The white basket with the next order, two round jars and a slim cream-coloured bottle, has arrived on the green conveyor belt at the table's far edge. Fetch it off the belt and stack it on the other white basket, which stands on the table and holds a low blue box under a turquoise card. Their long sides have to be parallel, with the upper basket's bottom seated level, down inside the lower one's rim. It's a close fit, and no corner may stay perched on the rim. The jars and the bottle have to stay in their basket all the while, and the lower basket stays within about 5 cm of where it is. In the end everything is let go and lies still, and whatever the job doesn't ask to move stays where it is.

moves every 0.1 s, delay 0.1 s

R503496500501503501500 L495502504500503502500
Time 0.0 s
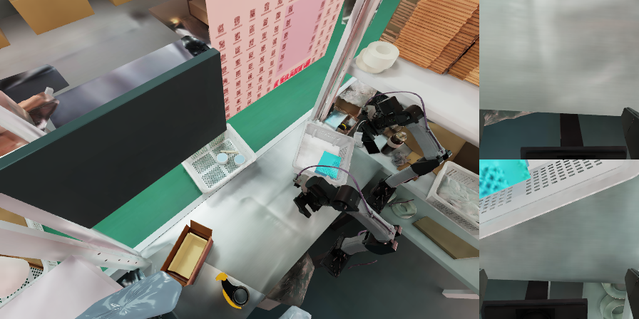C559 R671739437469589534571498570087 L574737338464587534569500572087

R507492500503505503500 L490505507499505504500
R515483499506511506500 L477512516498512510500
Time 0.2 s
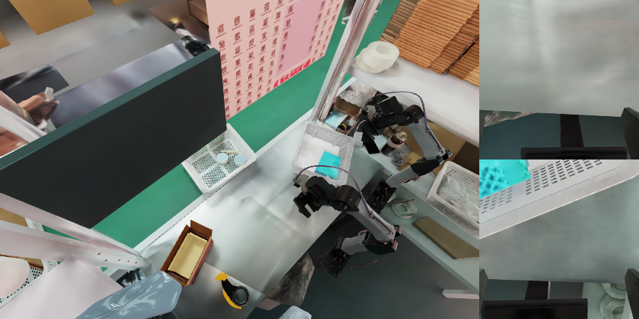C559 R671739437469589534571498570087 L573737339463586535570501572087

R523474499509518509500 L468518522496518514500
R530465498512524513500 L460524529493525519500
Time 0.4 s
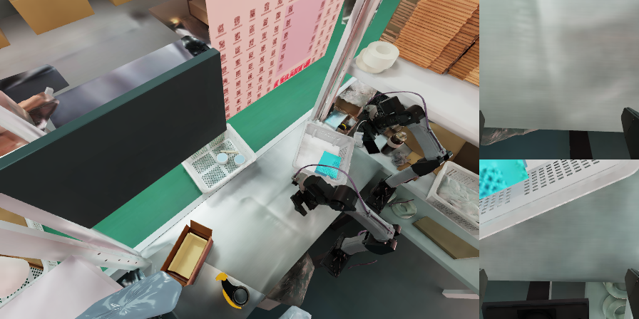C559 R673737437469588537574499567087 L568738342459583538573505568087

R534460497513528514500 L454528533491530522500
R536459498514530515500 L451533535489532523495
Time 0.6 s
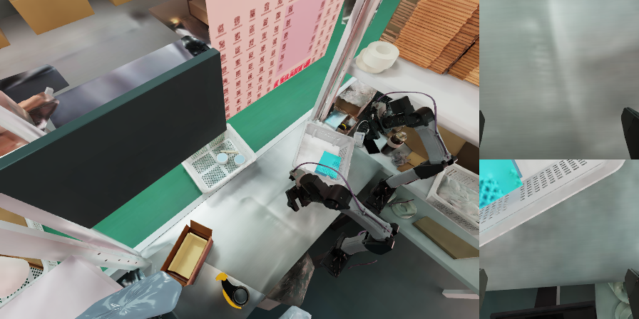C559 R678732437468583545581500558087 L560741347454578542579515559087

R535457500514530515500 L451535536487534523495
R536454500515530515500 L452535537487535524495
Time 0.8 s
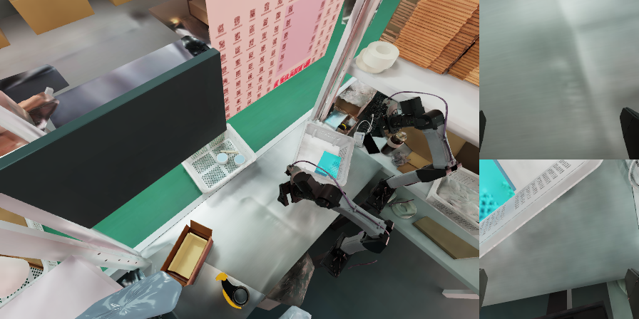C559 R684727436470578554589502545087 L551745353449573546584528547084

R536453499516530516500 L453534539488536524500
R536454497516530516500 L454534540489537524500
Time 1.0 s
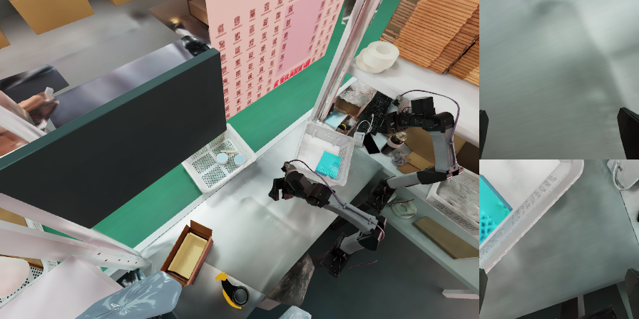C559 R689721437474573564595506532087 L541750359447568551585543532082

R536454496516530516500 L453535541489537524500
R536453497516530516500 L453535541489537524500
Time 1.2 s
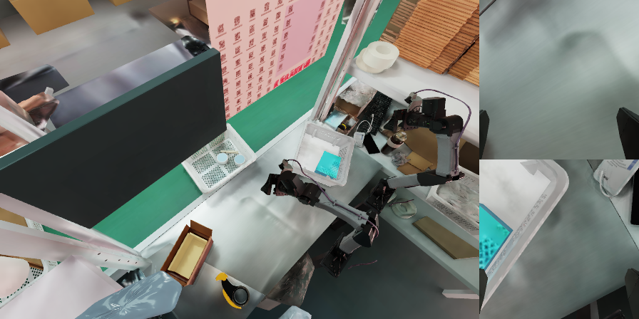C559 R695715436479566572598511518087 L533754367447562557582556515081

R536454497516530515500 L452536539490536524500
R536455496516530515500 L450533539491537525494
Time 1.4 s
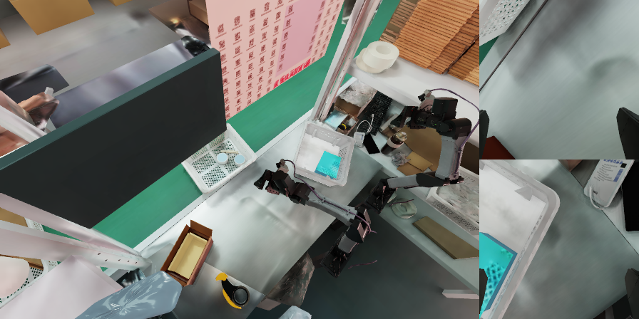C559 R701709436487559579598518503087 L524760373449559563575566499081

R536456495516529515500 L449526541492537527494
R533459495515527515500 L452514540495535527495
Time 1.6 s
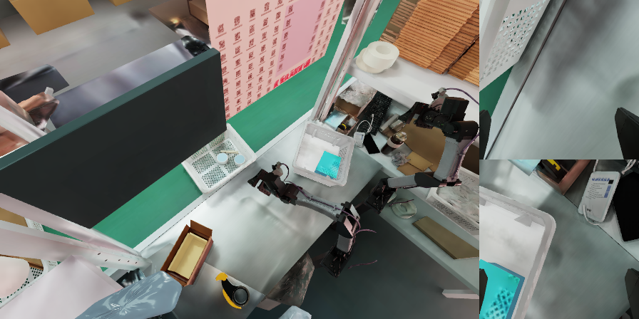C559 R707702436496552585596525490087 L516768379455558568566573483077

R529462496514524514500 L457509538497533526500
R520471496511518512500 L468503529499526521500
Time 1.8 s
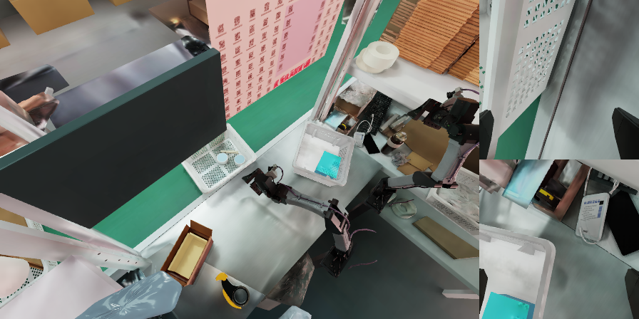C559 R713696435506544589592532478087 L508773385459555573553579470075

R514480499507513510500 L477500522500520517500
R507489499504508507500 L487494513501514511500
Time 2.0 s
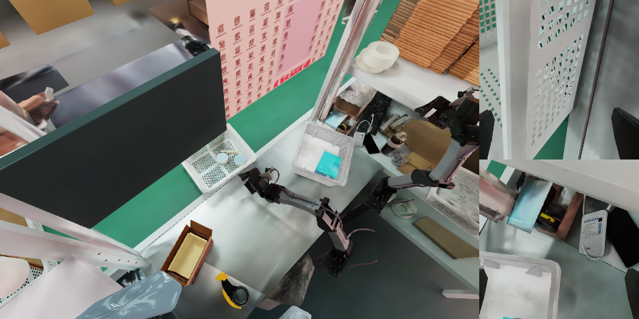C559 R717691434514540591588537470087 L503775389463553576542583462075

R502492499503504504500 L491491508502509507500
R500494497503502503500 L494492504502505504500
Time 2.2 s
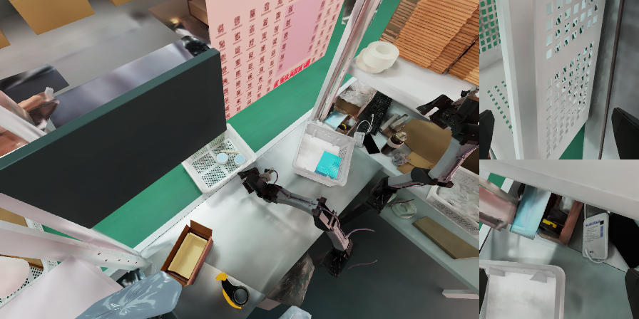C559 R718691435515540590586540468087 L501775391465552578535584460075

R500493496503502502500 L495496502502503502500
R500493496503501502500 L495499501502503501500
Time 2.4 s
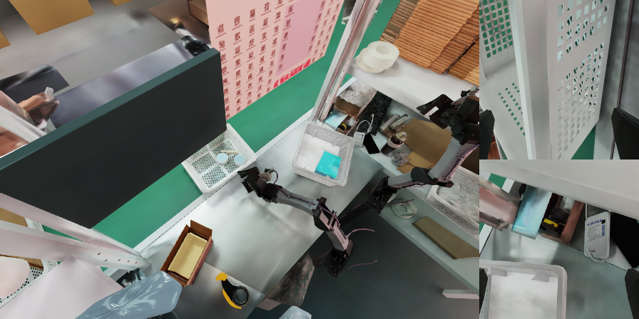C559 R718691435515540590585541467087 L501774392466551579533585459075

R500493496503501501500 L495499501
R500495497 L496499501
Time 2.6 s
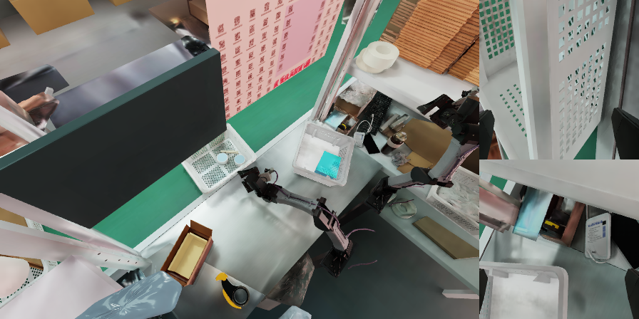C559 R718690435516539590585542467087 L501774392466550579532586459075

R499497498 L498500500
R499498498
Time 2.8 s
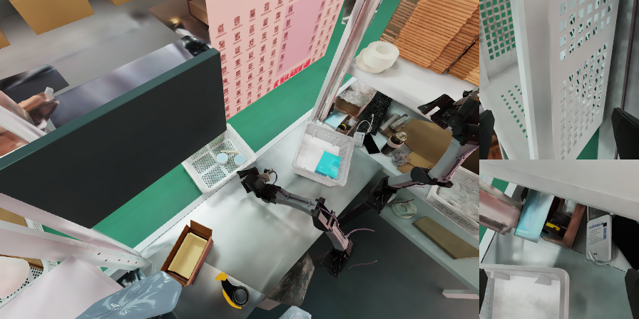C559 R718689434516539591584542467087 L500774392467550580532586460075

hold
hold
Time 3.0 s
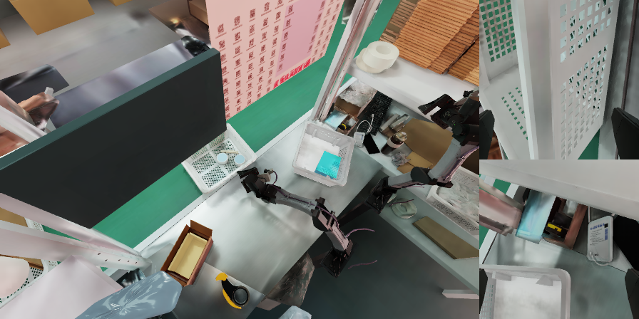C559 R718689434516538591584542467087 L500774392468550581532586460075

hold
hold
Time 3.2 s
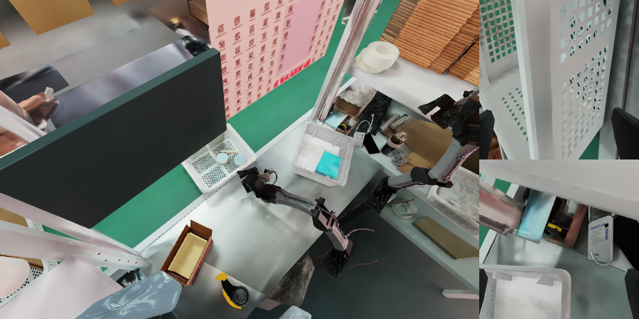C559 R718689434516538591584543467087 L500774392468549581531586460075

L496501503
L493503506501499501500
L489509512
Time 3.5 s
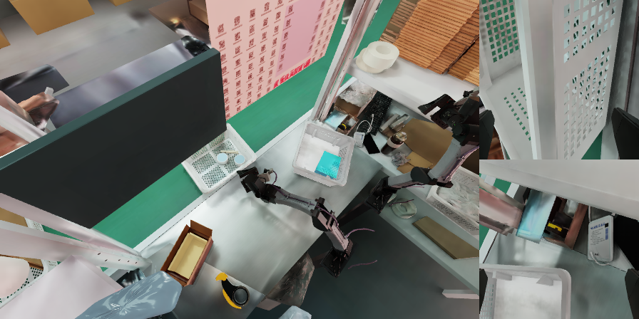C559 R718689434516538591584543467087 L499773392467549581531587460075

L487515518501498501500
L487517523
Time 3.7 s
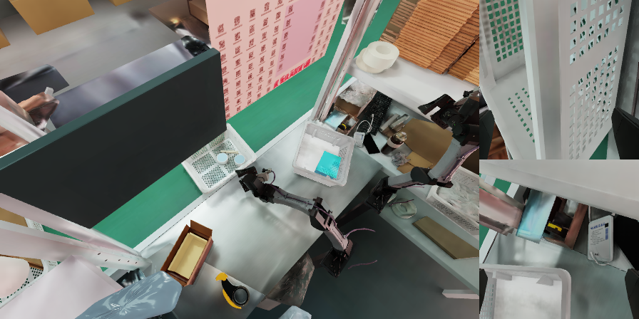C559 R718689434516538591584543467087 L497774394466547581529588461075

L490518525
L493516527
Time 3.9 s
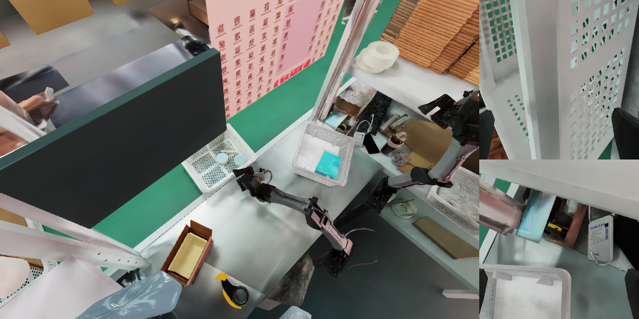C559 R718689434516538591584543467087 L493777396465546582528588462075

L497514528
L500513523
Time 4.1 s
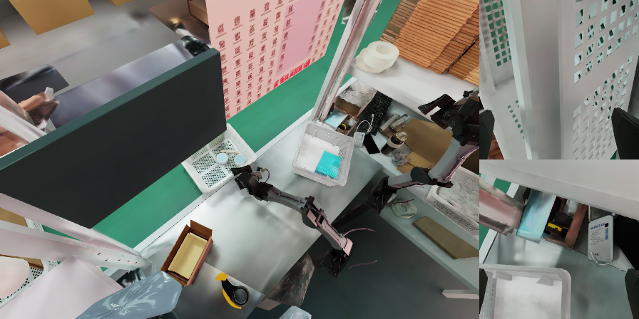C559 R718689434516538591584543467087 L490779400465545582528589463075

L501511517499498497500
L503508511499498498500
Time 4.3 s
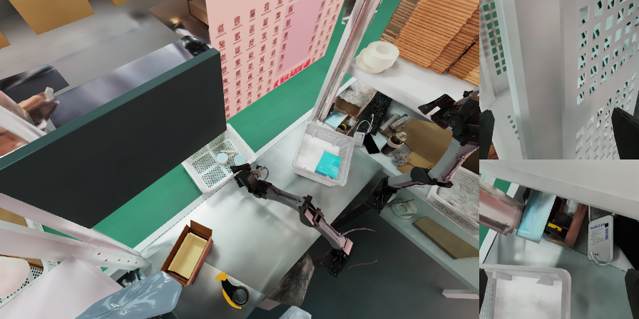C559 R718689434516538591584543467087 L490781403465545582528589463075

L504505507
L505504506
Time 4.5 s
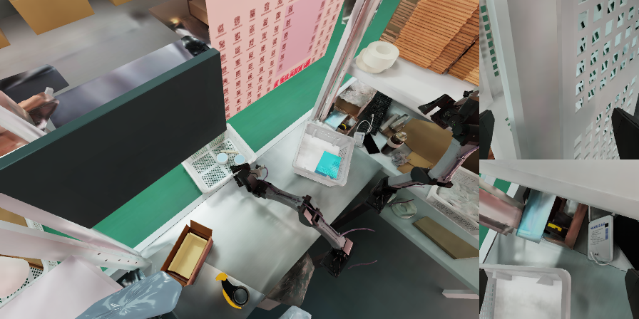C559 R718689434516538591584543467087 L489781404465545582528588463075

L506504507
L506504507
L506504507
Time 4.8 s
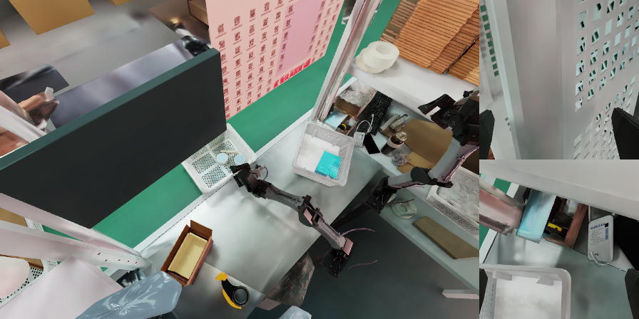C559 R718689434516538591584543467087 L489781404465546582528588463075

L505503506
L503503503
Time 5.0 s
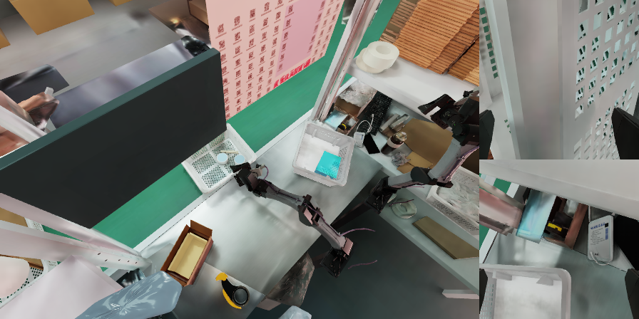C559 R718689434516538591584543467087 L490782405465546582529588463075

L501502499
L500502498
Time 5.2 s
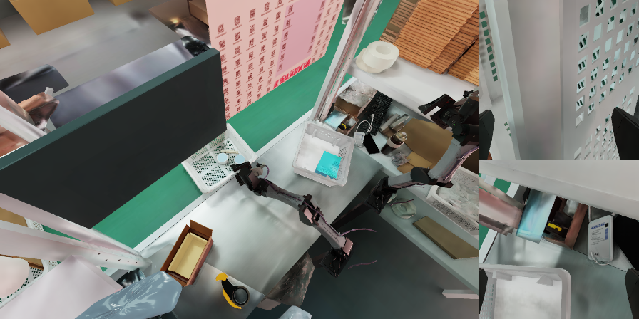C559 R718689434516538591584543467087 L491782406465546581529588463075

L500502498
L500502499
